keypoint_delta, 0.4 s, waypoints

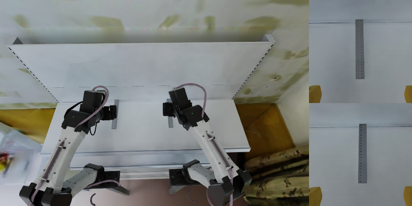R 111 682 407, -3 78 63, 100 1 4, 78. L -237 685 393, 0 78 62, 100 -1 2, 79. Camera 934, 1 84 54, 100 -1 0

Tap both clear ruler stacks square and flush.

R502493500499497506508495503 L499490501500497508491495504
